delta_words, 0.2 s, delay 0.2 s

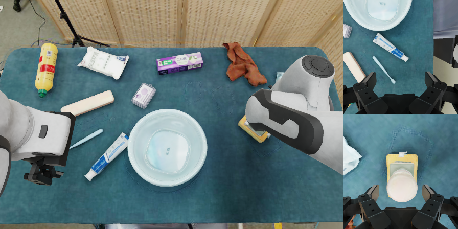R 319 755 285, 1 100 1, -68 1 -73, 75. L -254 531 113, 2 100 1, -6 1 -100, 85. Camera 852, 0 93 37, 100 0 0

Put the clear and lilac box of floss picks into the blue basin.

R left 1 up 97 near 2 tipaway 0 close 1
